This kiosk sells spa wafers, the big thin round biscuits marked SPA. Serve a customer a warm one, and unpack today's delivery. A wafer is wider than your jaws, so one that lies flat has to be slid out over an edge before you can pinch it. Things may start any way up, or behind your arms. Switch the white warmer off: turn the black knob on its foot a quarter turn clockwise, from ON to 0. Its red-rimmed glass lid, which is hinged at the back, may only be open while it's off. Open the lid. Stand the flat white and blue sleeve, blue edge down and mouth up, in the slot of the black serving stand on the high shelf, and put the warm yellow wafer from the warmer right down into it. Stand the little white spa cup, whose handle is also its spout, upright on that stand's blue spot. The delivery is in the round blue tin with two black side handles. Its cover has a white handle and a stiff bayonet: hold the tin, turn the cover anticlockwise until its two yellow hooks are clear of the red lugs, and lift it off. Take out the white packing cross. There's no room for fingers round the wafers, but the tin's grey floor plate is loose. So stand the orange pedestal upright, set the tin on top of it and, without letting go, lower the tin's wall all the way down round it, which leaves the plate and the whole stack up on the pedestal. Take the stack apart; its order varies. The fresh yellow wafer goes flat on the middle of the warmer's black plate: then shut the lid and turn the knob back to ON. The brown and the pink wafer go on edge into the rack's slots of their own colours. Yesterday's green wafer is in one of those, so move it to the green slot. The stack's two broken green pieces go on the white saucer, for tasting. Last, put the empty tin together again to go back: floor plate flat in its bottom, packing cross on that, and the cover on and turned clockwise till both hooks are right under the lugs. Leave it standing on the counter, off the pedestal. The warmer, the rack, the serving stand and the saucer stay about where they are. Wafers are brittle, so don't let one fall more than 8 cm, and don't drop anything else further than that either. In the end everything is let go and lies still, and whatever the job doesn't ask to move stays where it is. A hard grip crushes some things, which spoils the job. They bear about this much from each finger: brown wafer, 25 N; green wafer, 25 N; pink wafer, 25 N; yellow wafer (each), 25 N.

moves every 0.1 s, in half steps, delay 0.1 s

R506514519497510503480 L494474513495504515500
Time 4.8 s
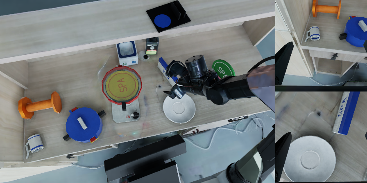C569 R532666328463581547567488573105 L416641227467530590594500535105

R513530536492522506480 L485452525488508530500
R518540548489528507469 L481444538485508531493
R518544548489526507478 L482454542482508528493
R517544550489526507468 L481466544479508525493
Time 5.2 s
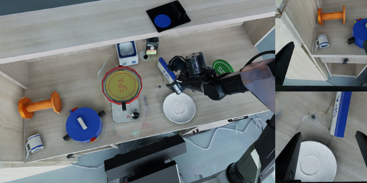C569 R534670334466581548577495563071 L414632232465529589593522529101

R518546548489526507478 L480472546479508525500
R511530529493516502489 L481480551478510522495
R505516510 L474484552478506522500
R501506503 L477490556478508520495
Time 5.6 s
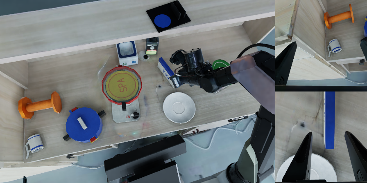C569 R537676341470583548585500552045 L409625241464535587588543519094

R501502504 L487496559479512518500
L490504562479514518495
L484508560479512518500
L485514558479510518500
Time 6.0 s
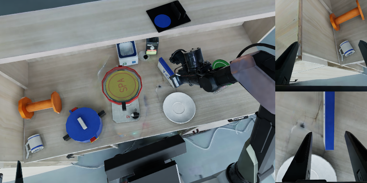C569 R537676342470583548585500552045 L406623253464540584581558506088

L485518558480510516500
L487524557478512516495
L487526557478510516495
L488530555480510515495
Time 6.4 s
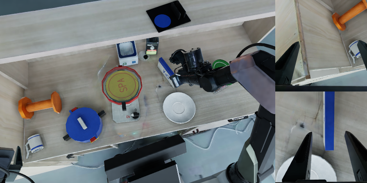C569 R537676342471583548585500552045 L402626264464547581572569492084

L490532556481512513500
L491538552481510513500
L491540552481510513500
L492544548481512513495
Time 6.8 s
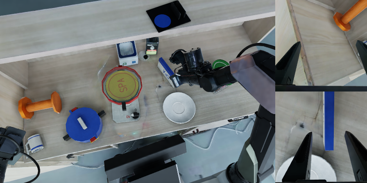C569 R537676342471583548585500552045 L399631274464553577563575478081

L492544548481512513495
L495548545481512513495
L495550545484510511500
L497554541484510511500
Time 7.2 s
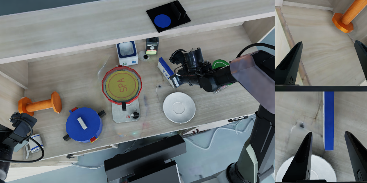C569 R537676342471583548585500552045 L398638284465558574553577465076

L497554539482512511500
L501556536482512511500
L501556536482512509500
L502560532482512509495
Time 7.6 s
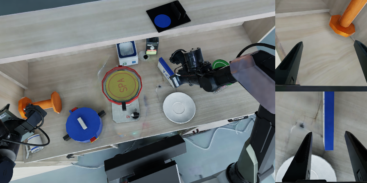C569 R537676342471583548585500552045 L396647292465562570543577453075

L500560532484510509495
L503564528484510509495
L504564527482512509500
L505564523482512509500
